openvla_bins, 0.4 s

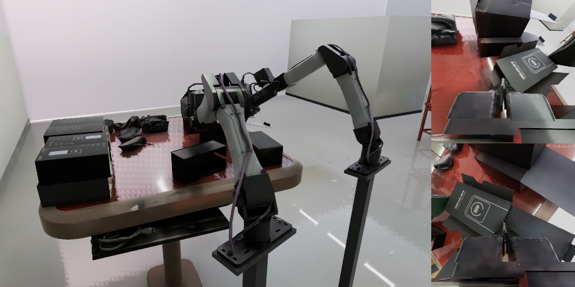R 114 -118 1374, -77 42 48, 50 -5 86, 0. L -47 -81 1276, 3 -17 99, 97 -24 -7, 0. Camera 469, -1 -93 -36

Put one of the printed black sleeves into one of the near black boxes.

129 128 128 128 128 128 0 128 128 127 128 128 128 0
